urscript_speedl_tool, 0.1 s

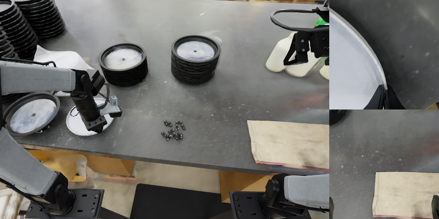R 351 261 343, 2 88 47, 100 -1 -4, 98. L -262 553 322, -2 100 -7, 57 -5 -82, 4. Camera 577, -1 80 60, 100 2 0

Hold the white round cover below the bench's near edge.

speedl(in_tool([0.000, 0.000, 0.000, 0.00, 0.00, 0.00]), a=5) # right
rq_move(0) # right
speedl(in_tool([0.003, -0.004, 0.002, 0.06, 0.01, -0.02]), a=5) # left
rq_move(255) # left
